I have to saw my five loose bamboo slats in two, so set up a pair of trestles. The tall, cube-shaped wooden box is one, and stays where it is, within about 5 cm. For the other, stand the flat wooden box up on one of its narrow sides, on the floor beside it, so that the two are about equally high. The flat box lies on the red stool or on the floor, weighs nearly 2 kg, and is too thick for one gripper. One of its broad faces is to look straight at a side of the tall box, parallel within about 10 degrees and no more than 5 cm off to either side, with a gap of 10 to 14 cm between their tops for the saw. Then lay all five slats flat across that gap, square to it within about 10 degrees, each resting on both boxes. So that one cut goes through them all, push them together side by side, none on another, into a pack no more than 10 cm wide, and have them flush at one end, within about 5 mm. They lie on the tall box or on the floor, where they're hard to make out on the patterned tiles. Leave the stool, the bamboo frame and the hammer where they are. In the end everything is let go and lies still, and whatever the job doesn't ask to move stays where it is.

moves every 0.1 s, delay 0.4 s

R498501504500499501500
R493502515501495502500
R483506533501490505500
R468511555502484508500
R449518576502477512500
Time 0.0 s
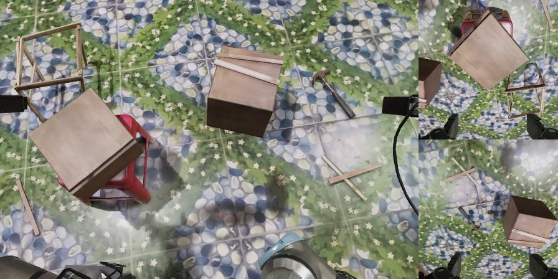C569 R585626315503587549400500504088 L400627319502587549400501502087

R426527593501472516500
R436524576501476513500
R414533583500473515500
R389545586499469517500
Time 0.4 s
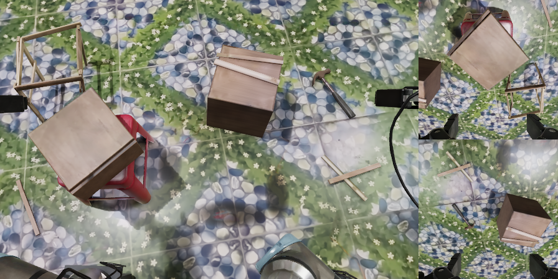C569 R582627322496587550400497497088 L400627319502587549400501502087

R406538569499475514500
R376552570497471517500
R404540549497478512500
R372555547496474515500
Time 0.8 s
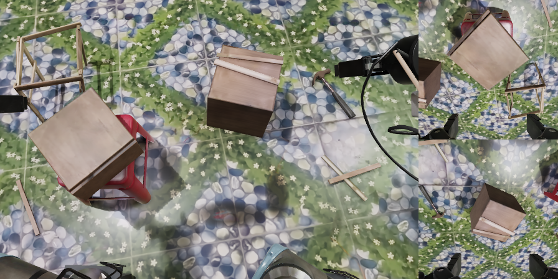C569 R566634342475584547404485476088 L400627319502587549400501502087

R400544533497480511500
R366561528495475514500
R395548518496481511500
R362566509493475513500
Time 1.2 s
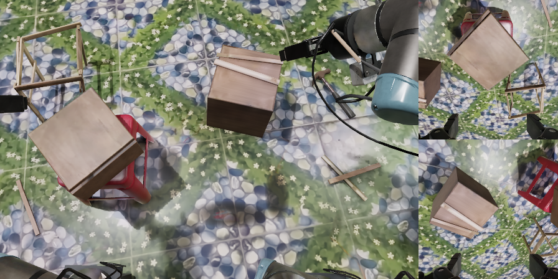C569 R540644359454581538415473455088 L400627319502587549400501502087

R392551503494481510500
R363568491492476512500
R394553489494482509500
R370568474492478511500
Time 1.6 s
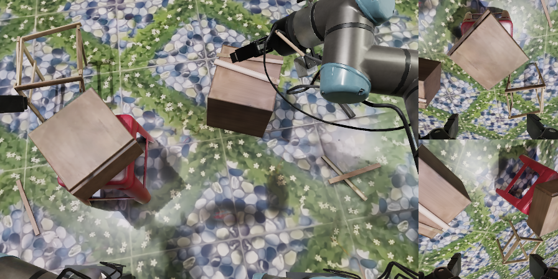C569 R512657366440576525428463442088 L400627319502587549400501502087

R401553477494484508500
R383565462492481509500
R412550468494486507500
R400559455493483508500
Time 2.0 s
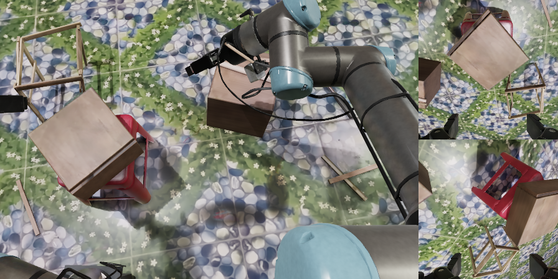C569 R483671366430571509443453432088 L400627319502587549400501502087

R399562447492483507500
R420550456494486506500
R427547455494487505500
R446536464495490504500
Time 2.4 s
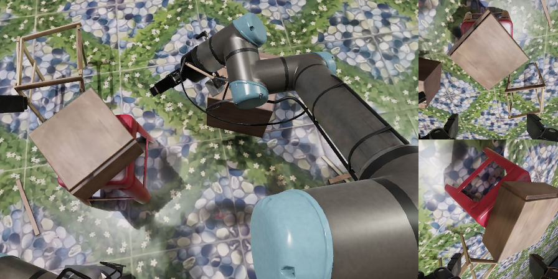C569 R457685359425566495457445428088 L400627319502587549400501502087

R463525474496493503500
R477515483498496502500
R487508491
R493504496
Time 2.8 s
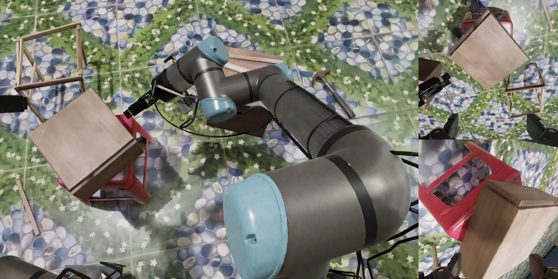C569 R436698348423561482469439427088 L400627319502587549400501502087

R496502498
R498501499
hold
hold
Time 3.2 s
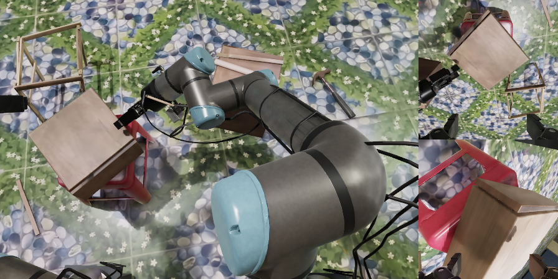C569 R429703343423559477474437427088 L400627319502587549400501502087

L497504503500502502500
L494508506500505504500
L491513509499507506500
L489516511499509507500
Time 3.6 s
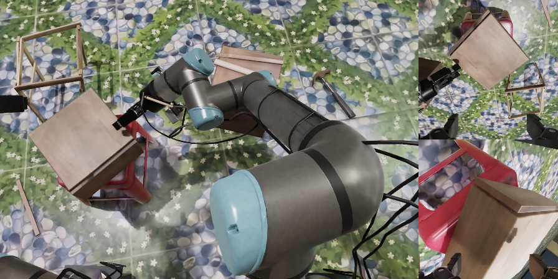C569 R429703343423559477474437427088 L400627319502587549400501502087

L489515510499509507500
L489516510499509507500
L488517510499509508500
L487518510499509508500
L487518510498509508500
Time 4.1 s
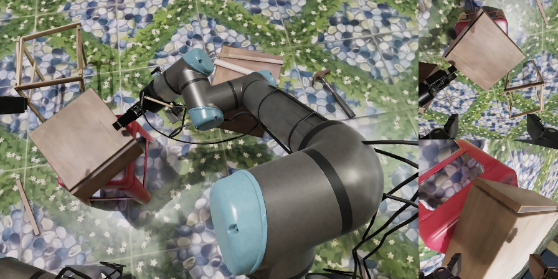C569 R429703343423559477474437427088 L398629320501588548400497507087

L487517509498509508500
L487517509498509508500
L486518508498509508500
L486518508498509507500
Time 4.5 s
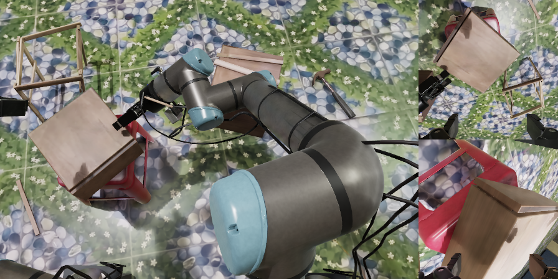C569 R429703343423559477474437427088 L395633323499588548402491515087

L485519508498509507500
L486518508498509507500
L486519507498509507500
L485519506498509507500
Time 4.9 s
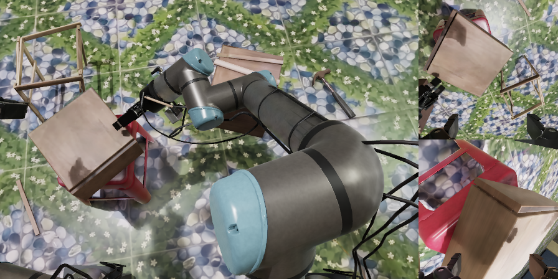C569 R429703343423559477474437427088 L392637325497589546404485523087

L485519506498509507500
L485519506498509507500
L485519506498509507500
L485519505498510507500
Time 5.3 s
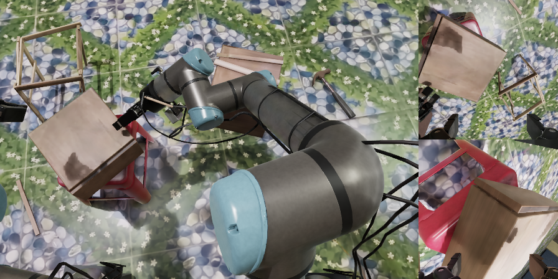C569 R429703343423559477474437427088 L388641327495589545407479530087

L484519504498510507500
L484519504497510507500
L484519503497509507500
L484519503497509507500
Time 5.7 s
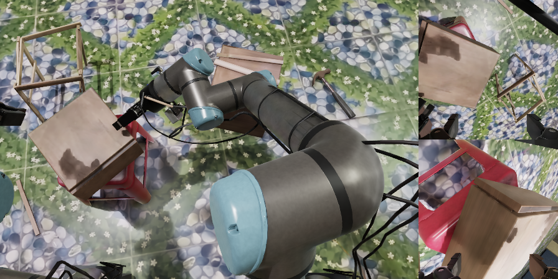C569 R429703343423559477474437427088 L385646328493589544411474537087

L487515503498507506500
L487515502498507506500
L487516502498507505500
L486517501497508506500
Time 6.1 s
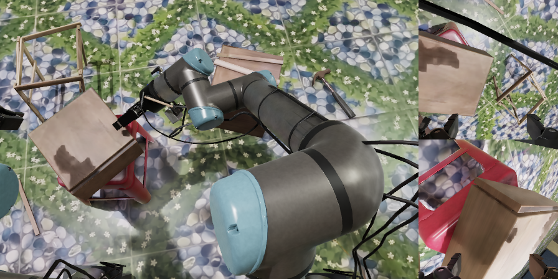C569 R429703343423559477474437427088 L381650329491590543416470545087

L484518501497509506500
L484519501497509506500
L487515501498507505500
L487516500498508505500
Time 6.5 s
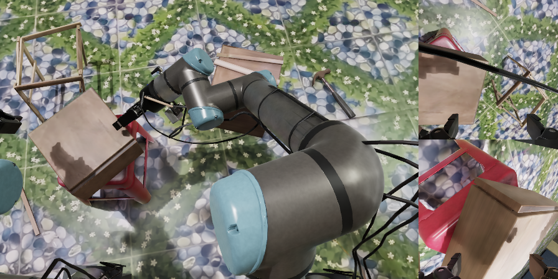C569 R429703343423559477474437427088 L378654330489590542420467551087

L487516500498508505500
L486518499497509505500
L486519499497509505500
L485520499497510505500
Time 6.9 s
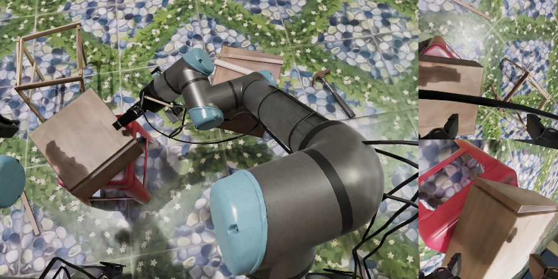C569 R429703343423559477474437427088 L374658330488590541426464557087

L489515499497508504500
L490516499497508504500
L491517498497509503500
L491520498497510503500
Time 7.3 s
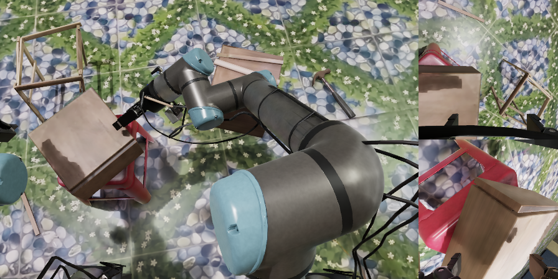C569 R429703343423559477474437427088 L371662330487591540432463563087

L491522498497511503500
L491520498497510502500
L494521497497512501500
L496522497497513500500
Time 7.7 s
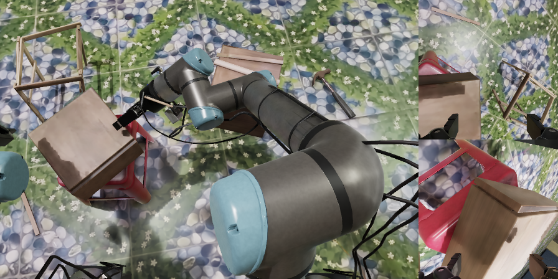C569 R429703343423559477474437427088 L368666329487591539438462568087

L498523497498514500500
L499523497498514500500
L501524496498515499500
L502524496498515498500
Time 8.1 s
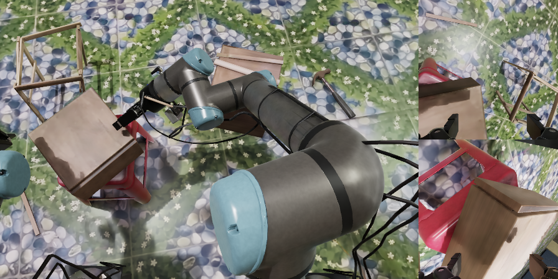C569 R429703343423559477474437427088 L366671329489592537445463575087

L504524496499516497500
L504522496499514497500
L505522496500515497500
L505522495500515497500
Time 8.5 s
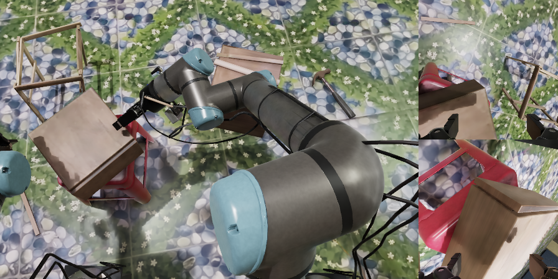C569 R429703343423559477474437427088 L366676328493593537454464581087

L506522495501516497500
L505518496501514497500
L506519495502515497500
L506519495502516497500
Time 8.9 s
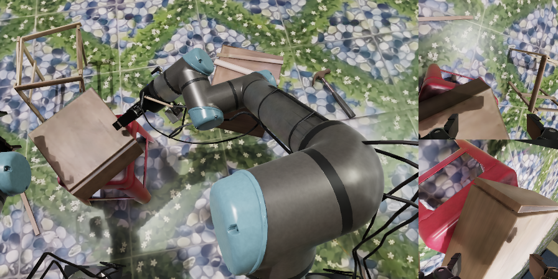C569 R429703343423559477474437427088 L367682327500593536464466587087

L507520494503517496500
L507521493504518496500
L508522492505519496500
L508520492505518496500
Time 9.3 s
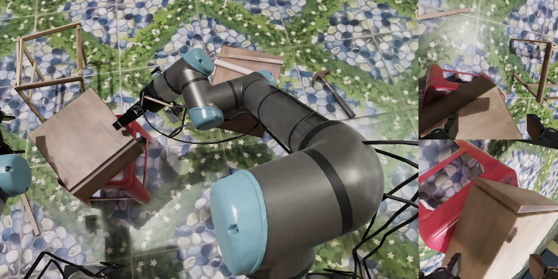C569 R429703343423559477474437427088 L368687326507593537474466590087

L508520492506519496500
L509519491507520496500
L508516492507518496500
L508516491509519496500
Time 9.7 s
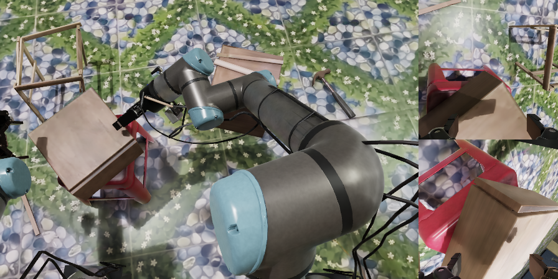C569 R429703343423559477474437427088 L370692324515591538487464592087

L509516490511520496500
L507513491509517497500
L508512490511518497500
L509512489512519497500
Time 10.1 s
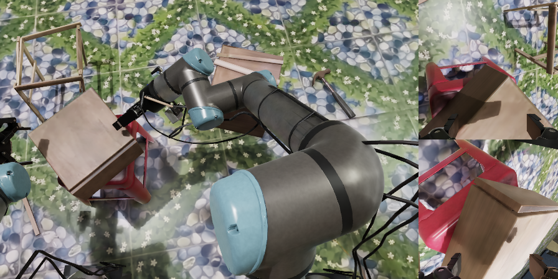C569 R429703343423559477474437427088 L372696322525589539500459591087

L507509491510515498500
L508508490512516498500
L508507490513516498500
L507506491512513498500
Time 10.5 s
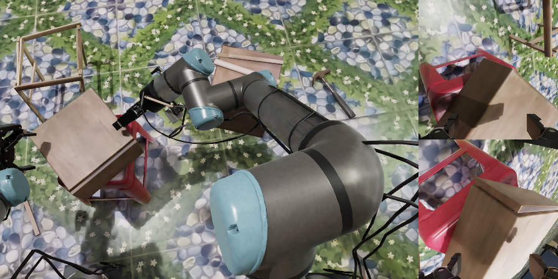C569 R429703343423559477474437427088 L374699320534584542513452587087

L507505491513513499500
L507504490514513499500
L507504491514512499500
L507503490514512499500
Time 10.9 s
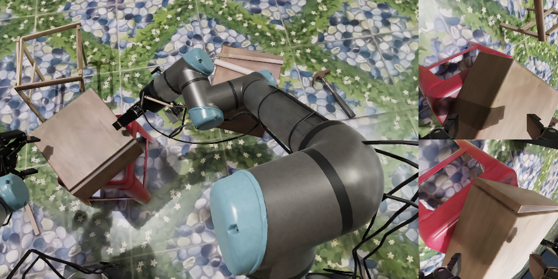C569 R429703343423559477474437427088 L376701318541579545523443579087

L506502491514511499500
L506501491513511500500
L505500492512509500500
L505499492511508500500
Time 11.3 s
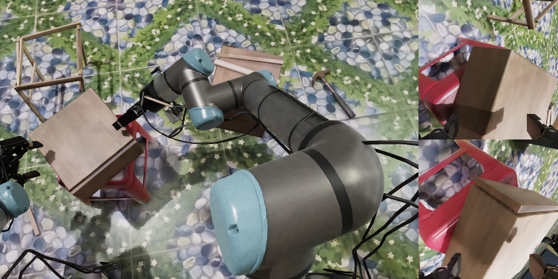C569 R429703343423559477474437427088 L378702315547574549530435569087

L504499493510507500500
L504499493510507500500
L503499494509506500500
L503499495508505500500
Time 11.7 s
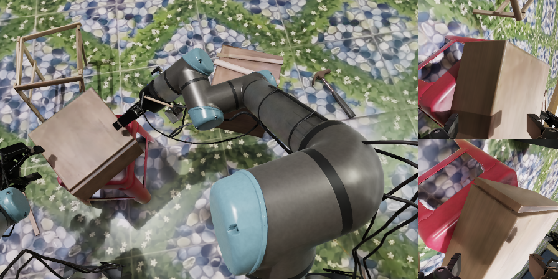C569 R429703343423559477474437427088 L379703313552568552536427559087

L503499495507505500500
L502499496506504500500
L502499496505503501500
L502499497505503501500
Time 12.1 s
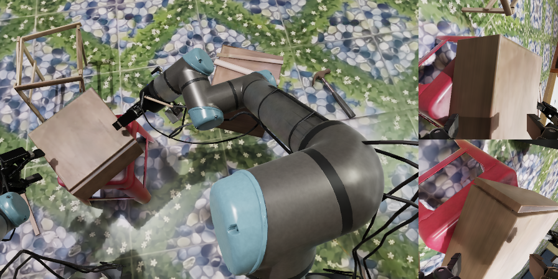C569 R429703343423559477474437427088 L380702312555563554539423550087

L502499497505503501500
L502499497505503500500
L502499497506503500500
L502499496506502500500
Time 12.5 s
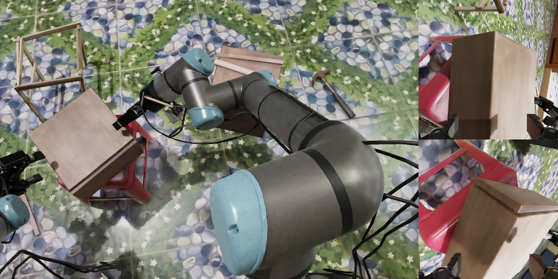C569 R429703343423559477474437427088 L381702311557561556541420545087

L501499496506502500500
L501498496506502500500
L501498496505503501500
L502498497505503501500
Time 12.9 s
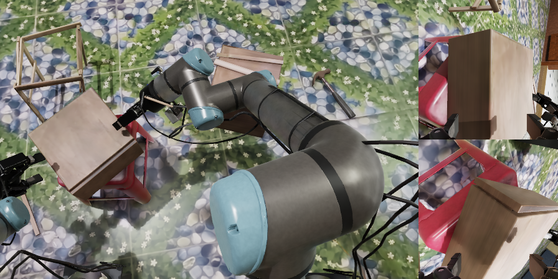C569 R429703343423559477474437427088 L381702310558558557542419540087

L501499498504502501500
L501500498
hold
hold
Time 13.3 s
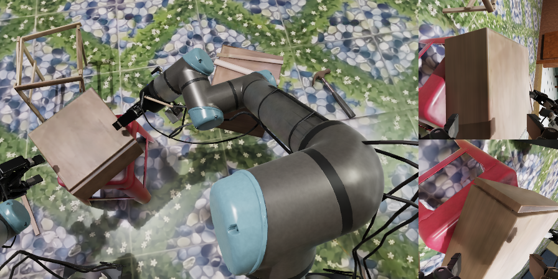C569 R429703343423559477474437427088 L381701309559556559543417535087

hold
hold
hold
hold
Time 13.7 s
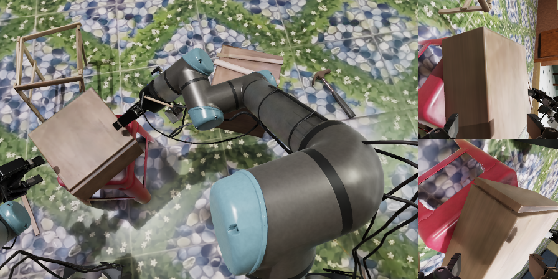C569 R429703343423559477474437427088 L382701309559554559544416533087

R496504499 L503503503
R493507498 L506505506
R490509497 L508508508
R489510497 L509508508
R489510497 L509509508
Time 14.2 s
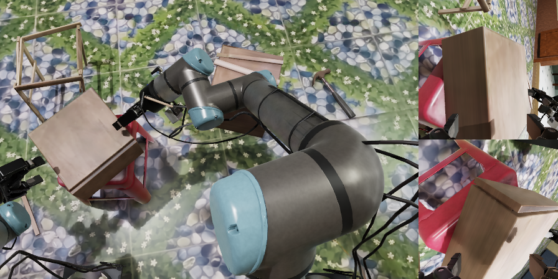C569 R429703343423559477474437427088 L382701308559554560544416532087

R489510497 L509508508
R490509497 L508508507
R490509498 L507507507
R491508498 L507507506
